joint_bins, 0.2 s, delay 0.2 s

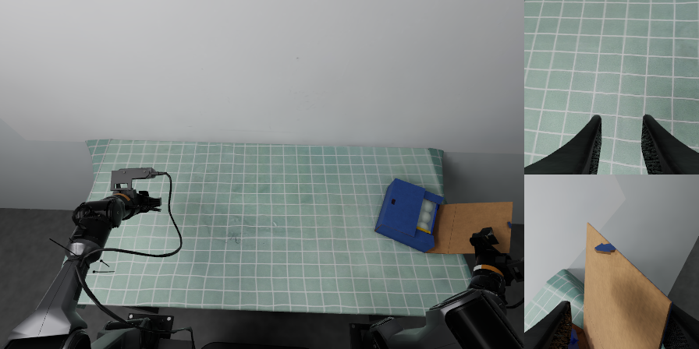R joints -66 88 -27 -42 -40 58, 236 -597 167, 73 -57 -36, -68 -57 -47, 60. L joints 9 76 -48 0 33 2, 326 336 184, 58 12 -81, 11 -99 -6, 29. Camera -7 -4 911, 50 1 -87, 3 -100 0

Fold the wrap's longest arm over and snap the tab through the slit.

149 112 135 142 140 100 154 128 128 128 128 128 128 76
